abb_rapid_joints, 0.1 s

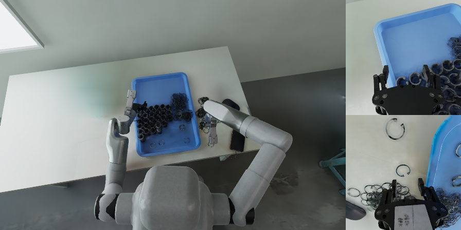R joints 99 34 -123 -85 -22 -46 48, 439 -184 53, 0 0 -100, -16 99 0, 44. L joints -13 14 6 -104 -18 62 1, 563 225 118, 80 -12 -59, -14 -99 1, 70. Camera 24 -5 1199, 39 2 -92, 3 -100 -1
T_ROB_R: MoveAbsJ [98.9,34.3,-122.9,-85.1,-21.6,-45.9,48.3], vmax, fine, tool0;
T_ROB_R: g_MoveTo 43.8;
T_ROB_L: MoveAbsJ [-13.2,14.0,5.9,-104.4,-17.9,61.8,0.7], vmax, fine, tool0;
T_ROB_L: g_MoveTo 69.8;

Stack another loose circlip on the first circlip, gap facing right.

T_ROB_R: MoveAbsJ [96.9,35.6,-121.5,-85.0,-22.8,-45.4,48.9], vmax, fine, tool0;
T_ROB_R: g_MoveTo 43.3;
